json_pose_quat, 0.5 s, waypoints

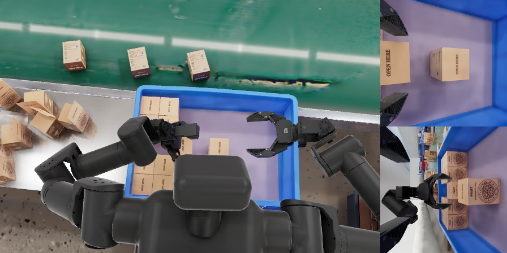R 307 -121 255, -5 94 -33, -100 -5 0, 101. L 296 50 92, 3 -50 -87, -100 -6 0, 105. Camera -33 31 1323, 32 2 -95, 11 -99 1
{"right": {"position": [0.307, -0.121, 0.255], "rotation": [0.396, -0.592, 0.563, 0.420], "gripper": 0.101}, "left": {"position": [0.296, 0.050, 0.092], "rotation": [0.177, 0.703, -0.662, 0.188], "gripper": 0.105}}

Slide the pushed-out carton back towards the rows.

{"right": {"rotation": [0.396, -0.591, 0.563, 0.420], "gripper": 0.100}, "left": {"position": [0.303, -0.045, 0.092], "rotation": [0.177, 0.702, -0.664, 0.188], "gripper": 0.104}}
